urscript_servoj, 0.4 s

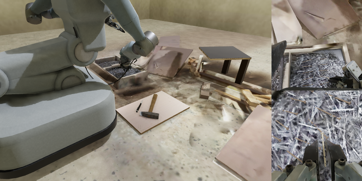R joints -25 87 -61 63 80 -14 21, 409 255 90, 33 57 -75, 56 -76 -33, 11. L joints 102 -41 -49 -139 -62 41 -24, 410 286 420, 79 -9 -61, -14 -99 -3, 101. Camera -360 -881 685, 53 69 -50, 79 -61 0
servoj([-0.4413, 1.5239, -1.0617, 1.0986, 1.3884, -0.2524, 0.3727]) # right
rq_move(228) # right
servoj([1.7752, -0.7157, -0.8501, -2.4248, -1.0763, 0.7232, -0.4206]) # left
rq_move(0) # left

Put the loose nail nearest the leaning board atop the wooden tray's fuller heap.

servoj([-0.4006, 1.3768, -1.0102, 1.4011, 1.4579, -0.3421, 0.5208]) # right
rq_move(164) # right
